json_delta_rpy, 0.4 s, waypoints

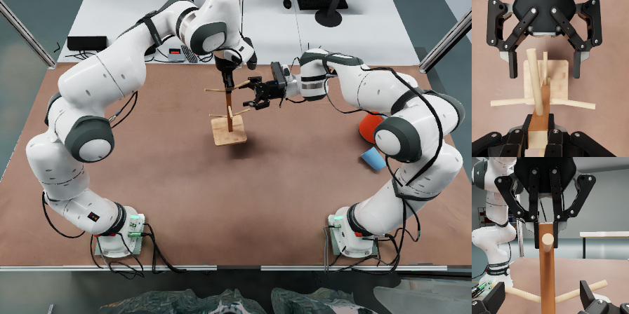R 446 -10 378, -20 98 -4, 98 20 -2, 89. L 441 40 427, -2 -3 -100, -98 -20 2, 23. Camera -188 19 1151, 42 -1 -91, 0 -100 1

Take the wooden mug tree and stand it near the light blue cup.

{"right": {"position": {"x": -6.0, "y": 53.0, "z": -3.5}, "rotation": {"roll": 0.0, "pitch": 0.2, "yaw": 0.3}}, "left": {"grip": 0.00}}
